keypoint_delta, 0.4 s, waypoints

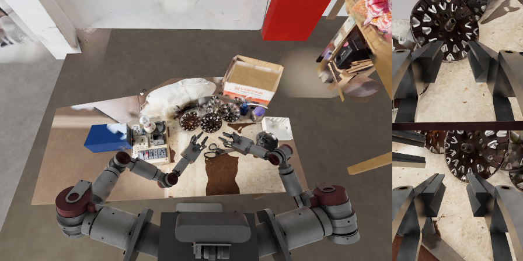R 165 1095 466, -59 58 56, 68 -1 73, 27. L 53 1113 477, 48 34 81, 70 41 -58, 29. Camera 1191, 1 91 42, 100 -1 0

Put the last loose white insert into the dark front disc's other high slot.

R497541469482490484482491496 L467488485517516473503545483
